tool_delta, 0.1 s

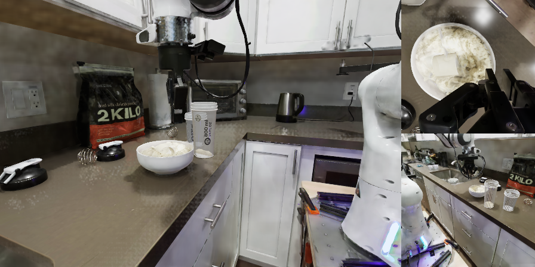R -59 79 511, 1 100 6, 31 6 -95, 15. Camera 245, 0 23 97, 100 0 0

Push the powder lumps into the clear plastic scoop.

R494493525496498488485
